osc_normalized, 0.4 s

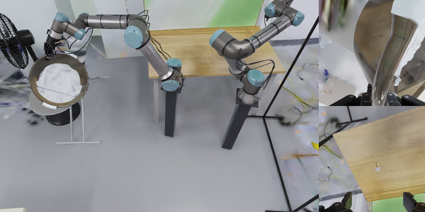R 377 -346 1148, 51 -1 -86, -2 100 -3, 87. L -302 1103 1051, -40 45 -80, -62 -77 -12, 19. Camera -1302 52 2027, 62 17 -77, 25 -97 0

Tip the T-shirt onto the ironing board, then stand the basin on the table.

[0.000, 0.000, 0.000, 0.000, 0.000, 0.000, -0.99, 0.752, 0.402, 0.129, 0.156, -0.094, -0.262, 1.00]
